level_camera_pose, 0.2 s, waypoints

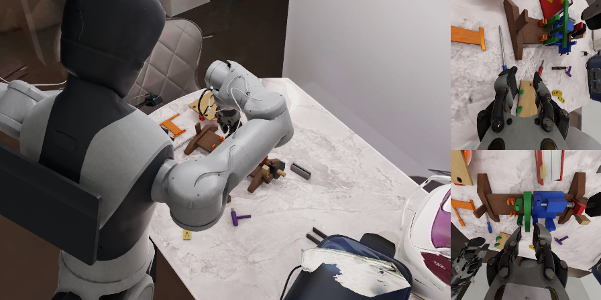R 13 1258 1284, 5 99 12, 78 4 -62, 24. L -190 1306 1303, 76 64 13, 55 -52 -65, 29. Camera 1398, 0 72 69, 100 0 0
R503814571505599512578504438024 L453826576576564513555448435029

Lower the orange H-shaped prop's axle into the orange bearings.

R503814571505599512579504439025 L447828583565574514561459433029
